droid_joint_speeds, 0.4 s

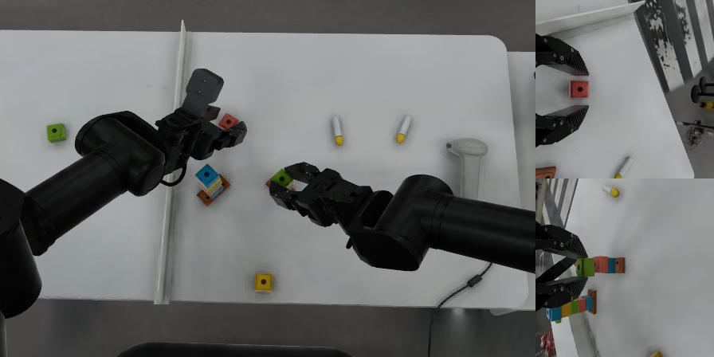R joints -75 -42 107 -96 103 -15 18, 461 -47 86, 44 46 -77, -72 69 0, 31. L joints -66 23 -87 -56 72 21 7, 602 66 37, 55 -34 -77, -52 -86 1, 51. Camera 116 -23 1155, 31 1 -95, 2 -100 0

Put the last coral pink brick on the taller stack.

[0.04, 0.05, 0.00, 0.11, 0.03, 0.04, -0.05, 0.81, 0.03, -0.16, -0.02, 0.30, -0.05, -0.08, -0.12, 0.50]
